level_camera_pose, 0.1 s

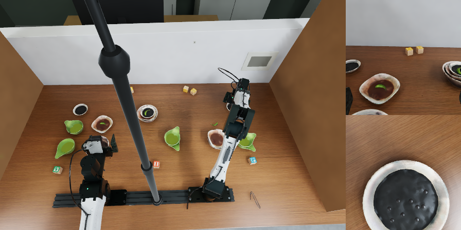R 413 935 721, 24 87 44, 89 -1 -46, 100. L -319 804 406, -6 8 99, 100 -2 7, 101. Camera 995, 2 83 56, 100 -2 0
R603734430524587544589499454100 L420701351494508599600498507101

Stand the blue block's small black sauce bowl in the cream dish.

R603734430523587544589500454101 L420701351494508600600498507101
